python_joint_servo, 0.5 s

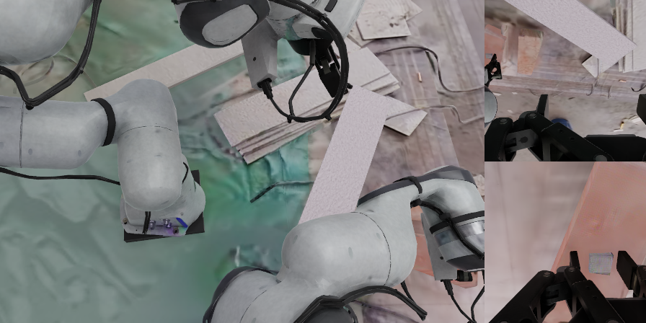R joints -110 -65 124 -82 57 116 10, 614 67 49, 0 -1 -100, 12 99 -1, 43. L joints 2 -64 9 -160 6 127 3, 348 362 411, 50 1 -87, -3 100 -1, 88. Camera 126 -32 927, 6 43 -90, 99 -13 0
right.servo_j([-1.912, -1.130, 2.162, -1.426, 0.987, 2.027, 0.182])
right.gripper.move(0.043)
left.servo_j([0.036, -1.114, 0.155, -2.801, 0.103, 2.212, 0.056])
left.gripper.move(0.088)

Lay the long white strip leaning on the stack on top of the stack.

right.servo_j([-1.855, -1.032, 2.082, -1.471, 0.941, 1.953, 0.187])
right.gripper.move(0.042)
